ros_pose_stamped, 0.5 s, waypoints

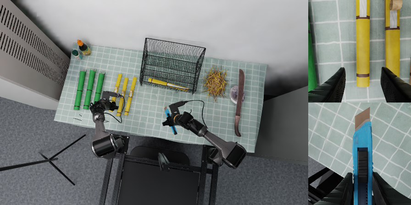R 167 -8 156, 6 25 -97, 44 -88 -20, 24. L 232 376 71, 26 -2 -96, -11 -99 -1, 44. Camera 40 73 1308, 19 2 -98, 11 -99 0
right_pose: {position: {x: 0.1672, y: -0.0083, z: 0.1556}, orientation: {x: -0.967, y: -0.220, z: -0.059, w: 0.115}}
right_gripper: {position: 0.0238}
left_pose: {position: {x: 0.2322, y: 0.3765, z: 0.0707}, orientation: {x: 0.990, y: -0.053, z: 0.133, w: 0.004}}
left_gripper: {position: 0.0437}

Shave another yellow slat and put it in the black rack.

right_pose: {position: {x: 0.1674, y: -0.0084, z: 0.1556}, orientation: {x: -0.967, y: -0.220, z: -0.059, w: 0.115}}
right_gripper: {position: 0.0000}
left_pose: {position: {x: 0.2087, y: 0.3787, z: 0.0147}, orientation: {x: 0.995, y: -0.056, z: 0.080, w: 0.007}}
left_gripper: {position: 0.0444}
